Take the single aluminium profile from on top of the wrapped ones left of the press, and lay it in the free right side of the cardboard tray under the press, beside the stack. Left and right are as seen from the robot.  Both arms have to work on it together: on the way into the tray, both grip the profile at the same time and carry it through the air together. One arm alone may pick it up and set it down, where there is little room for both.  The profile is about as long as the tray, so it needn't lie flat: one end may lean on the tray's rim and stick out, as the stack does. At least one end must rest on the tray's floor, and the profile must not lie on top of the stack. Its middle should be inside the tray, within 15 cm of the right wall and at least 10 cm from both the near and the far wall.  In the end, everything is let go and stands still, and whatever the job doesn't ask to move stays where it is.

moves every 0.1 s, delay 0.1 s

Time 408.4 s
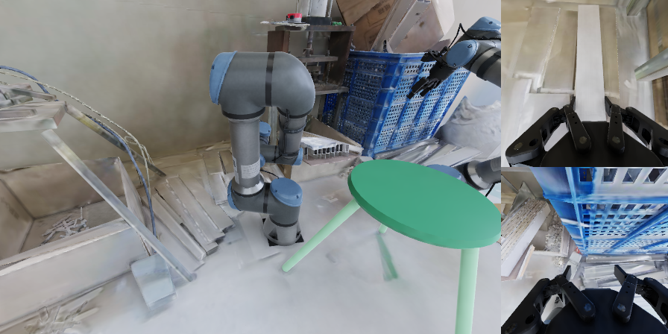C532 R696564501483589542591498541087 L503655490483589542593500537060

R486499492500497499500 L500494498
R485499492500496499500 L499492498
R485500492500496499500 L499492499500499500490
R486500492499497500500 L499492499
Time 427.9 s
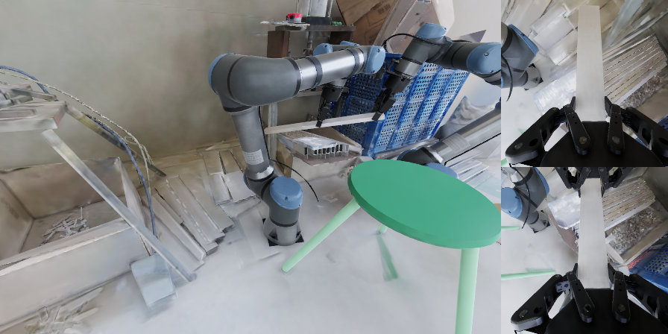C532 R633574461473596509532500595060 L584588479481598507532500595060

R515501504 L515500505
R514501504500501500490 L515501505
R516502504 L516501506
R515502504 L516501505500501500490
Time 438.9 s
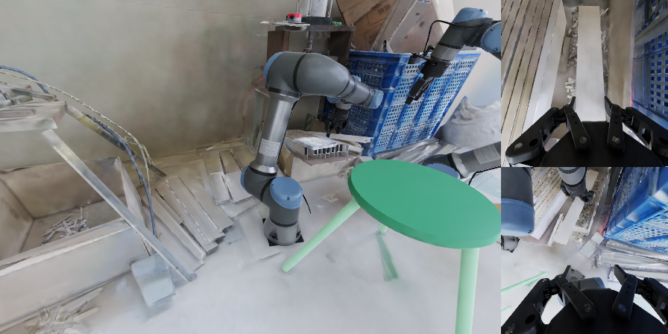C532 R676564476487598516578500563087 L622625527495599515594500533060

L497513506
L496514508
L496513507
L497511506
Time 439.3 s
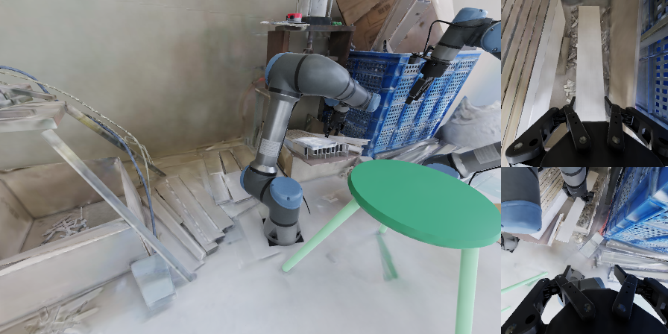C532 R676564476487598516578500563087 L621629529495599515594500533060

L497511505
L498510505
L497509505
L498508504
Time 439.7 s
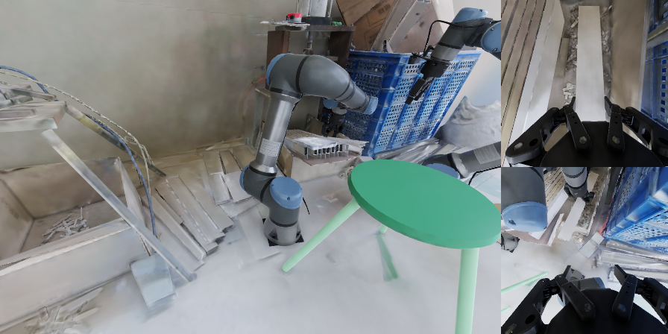C532 R676564476487598516578500563087 L620633531495599515594500533060

L498507503
L498507503
L498506503
L498505503
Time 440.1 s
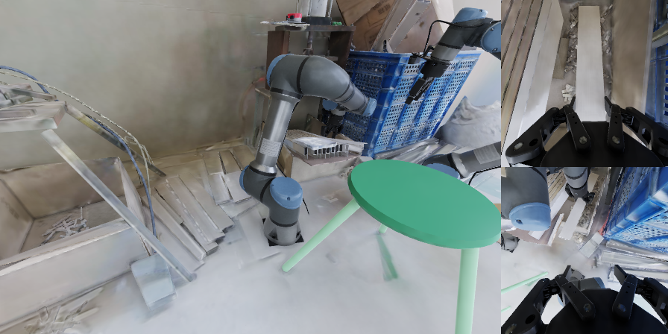C532 R676564476487598516578500563087 L620634532495599515594500533060

L498505502
L498504502
L498504502
L499504502
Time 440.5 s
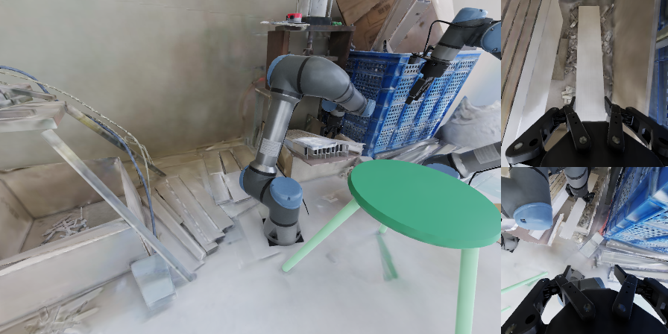C532 R676564476487598516578500563087 L619636533494599515594500533060

L499504502
L499503502
L499503502
L499503501
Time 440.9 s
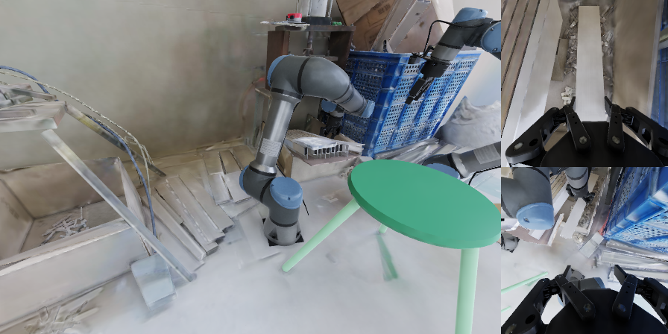C532 R676564476487598516578500563087 L619637534494599514594500533060

L499503501
L499502501
L499503502
L499503502
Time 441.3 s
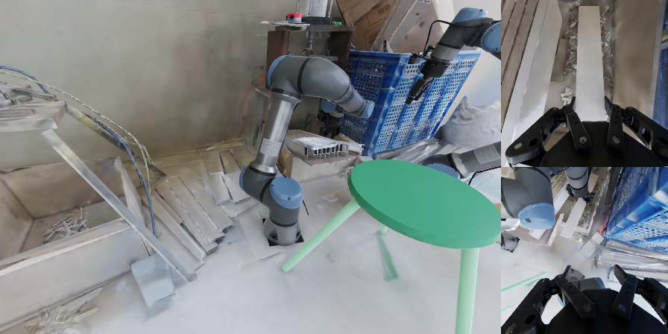C532 R676564476487598516578500563087 L619637534494599515594500533060

L499503502
L499503501
L499503501
L499502500
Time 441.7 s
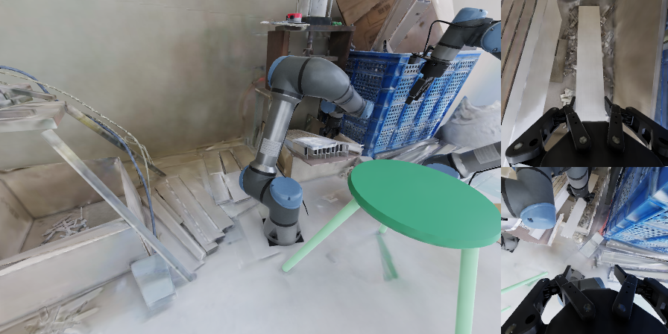C532 R676564476487598516578500563087 L619638535495599515594500533060

hold
hold
hold
L499501500500499500518
L499501500500499500518
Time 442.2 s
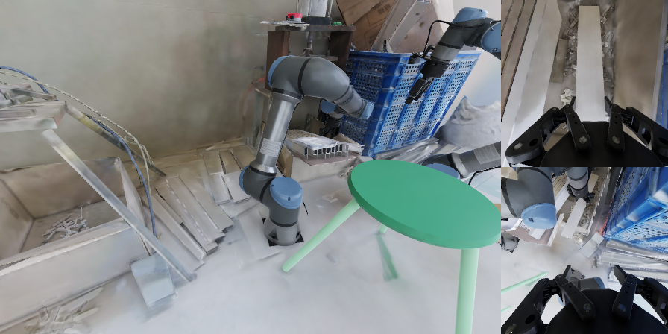C532 R676564476487598516578500563087 L618638535494599515594500534063

L500500500500499500518
L500500500500500500512
hold
hold
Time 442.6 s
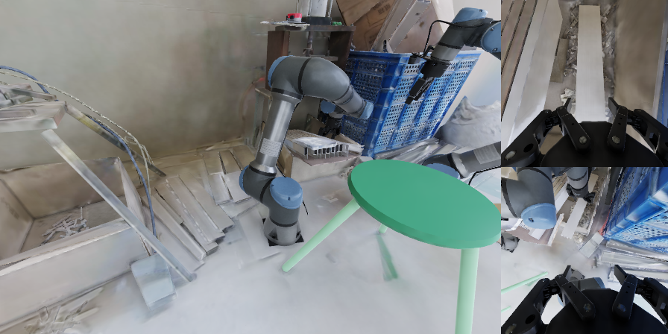C532 R676564476487598516578500563087 L618638535494599514594500534077

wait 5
L501495497
L502490494
L503486491
L504485491
L504485491
L504484491
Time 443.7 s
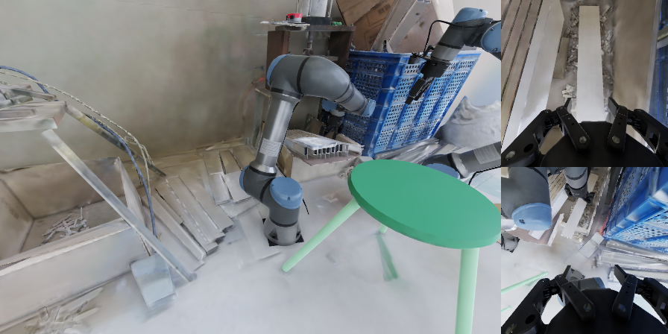C532 R676564476487598516578500563087 L620633531494599514594501534077

L503484491
L502488494
L502489494
L503488493
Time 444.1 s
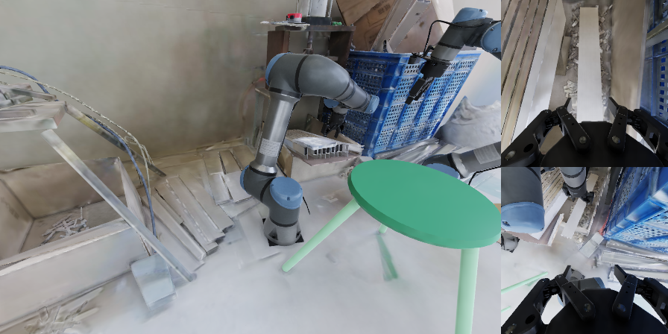C532 R676564476487598516578500563087 L620630529494599514594501534077

L504484491
L504484491
L503484491
L503485491
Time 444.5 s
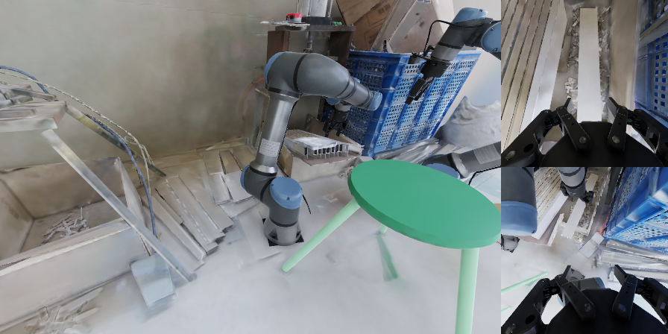C532 R676564476487598516578500563087 L622624525494599514594501534077

L503484491
L503489494
L503488494501500500511
L503488493501500500511
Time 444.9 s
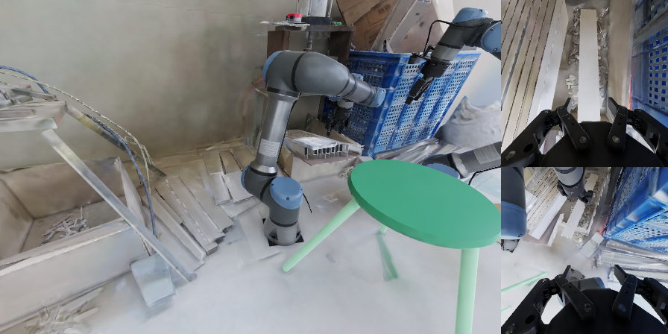C532 R676564476487598516578500563087 L623621523494599514594501534078

L503484491500500500510
L503485491
L504484491
L504485491
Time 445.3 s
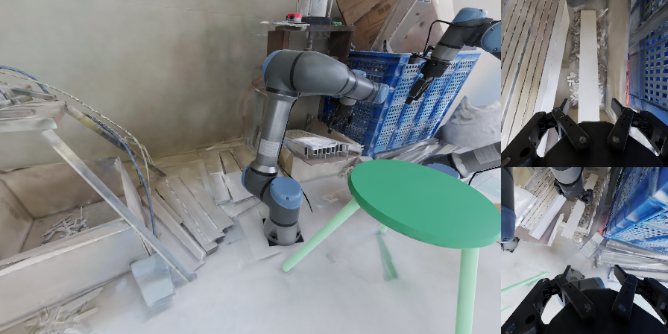C532 R676564476487598516578500563087 L624616519494599514594501534088

L504484491
L502489494
L501493496
L500498499
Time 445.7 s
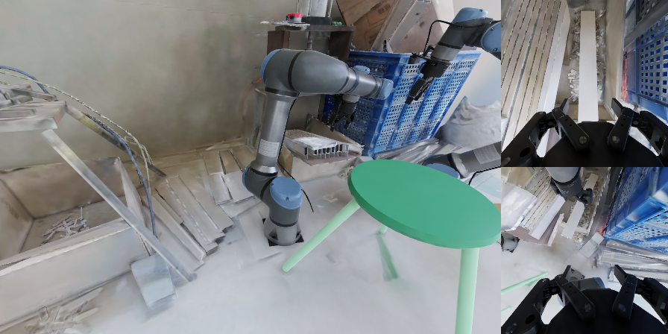C532 R676564476487598516578500563087 L625613517494599514594501534088

hold
hold
hold
hold
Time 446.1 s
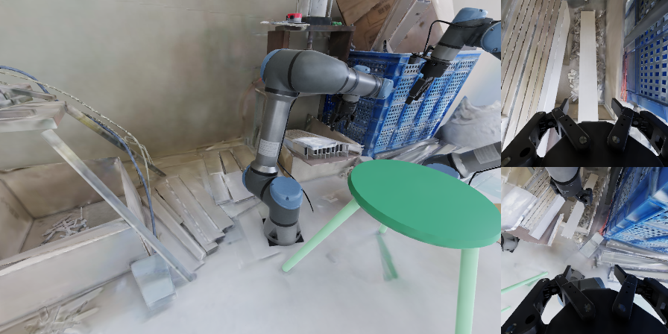C532 R676564476487598516578500563087 L625612517494599514594500534088

hold
hold
hold
hold
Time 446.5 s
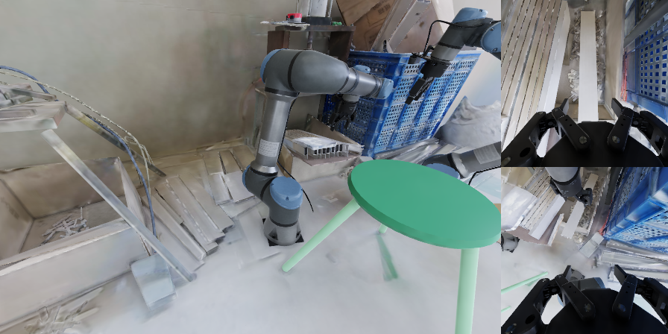C532 R676564476487598516578500563087 L625612517494599514594500534088

hold
hold
hold
hold
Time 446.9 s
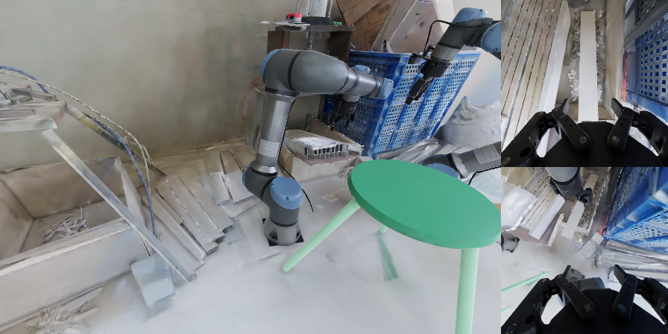C532 R676564476487598516578500563087 L625612517494599514594500534088

hold
hold
hold
hold
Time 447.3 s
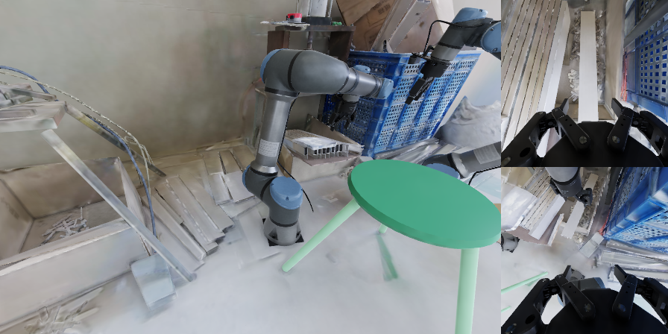C532 R676564476487598516578500563087 L625612517494599514594500534088

done
